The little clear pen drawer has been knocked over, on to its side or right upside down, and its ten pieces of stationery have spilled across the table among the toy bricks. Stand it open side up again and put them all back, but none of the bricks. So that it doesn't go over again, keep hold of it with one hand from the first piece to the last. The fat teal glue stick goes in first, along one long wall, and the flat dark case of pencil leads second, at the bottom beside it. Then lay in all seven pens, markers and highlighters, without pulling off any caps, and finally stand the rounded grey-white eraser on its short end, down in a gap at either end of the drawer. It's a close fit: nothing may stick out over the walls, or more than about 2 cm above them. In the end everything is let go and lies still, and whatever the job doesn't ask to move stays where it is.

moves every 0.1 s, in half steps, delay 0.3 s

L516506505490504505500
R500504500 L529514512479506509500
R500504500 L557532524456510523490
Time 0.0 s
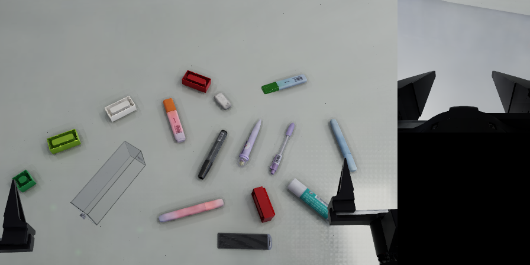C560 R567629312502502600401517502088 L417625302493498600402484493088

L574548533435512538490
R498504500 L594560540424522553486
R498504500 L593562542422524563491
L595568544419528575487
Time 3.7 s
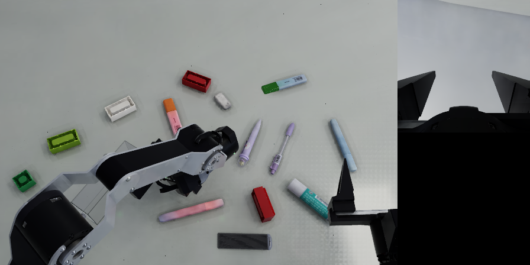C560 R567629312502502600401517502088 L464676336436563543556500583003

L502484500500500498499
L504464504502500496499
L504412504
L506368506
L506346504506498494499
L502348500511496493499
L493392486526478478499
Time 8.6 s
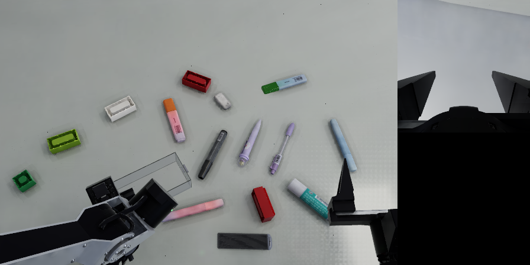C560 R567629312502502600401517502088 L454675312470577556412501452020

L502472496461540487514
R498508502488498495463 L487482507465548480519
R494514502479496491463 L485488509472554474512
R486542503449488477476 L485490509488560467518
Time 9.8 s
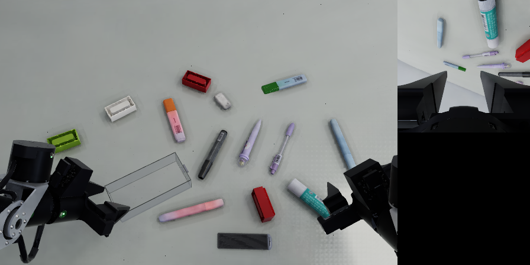C560 R560651313492576564416530454052 L458665309556576534428523566075

R488588493450484499500 L513518513520510495500
R496548496476494500500 L508512507508504499500
R498516498494498502500 L504506500
L500504496
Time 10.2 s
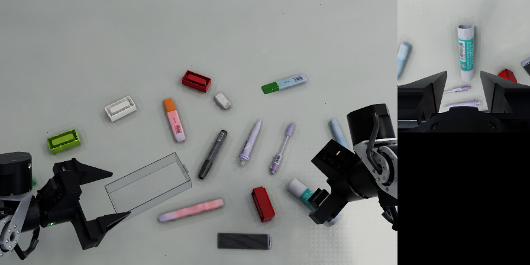C560 R556668312488598518429504429052 L461665312574554540451502587087

L500504498
hold
hold
hold
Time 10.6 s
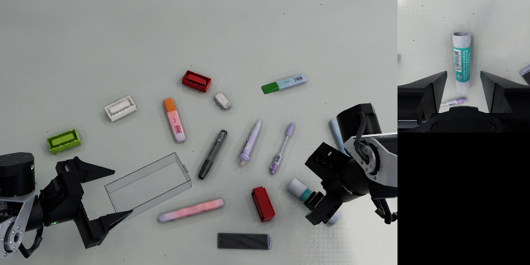C560 R556672311487599511431499428052 L461666313574553540452500588087

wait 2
L500510498
L498522496498500500500
L496542496
L494556498
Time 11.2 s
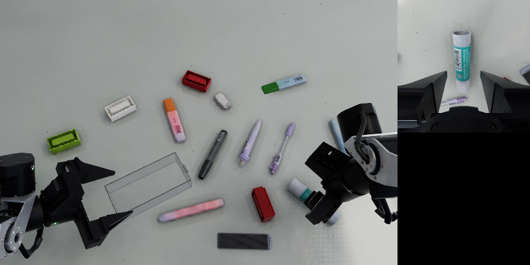C560 R556672311487599511431499428052 L461667313574553540452500588087

L494550500
L494536502498498502500
L496516504502498502492
L496508502500498500492
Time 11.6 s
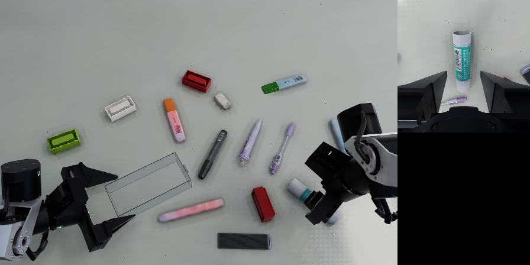C560 R556672311487598511431499428052 L461674313575553540453500588087

L496504502500498500484
L496502502500498500484
L496500502500498500484
L496500502500498502484
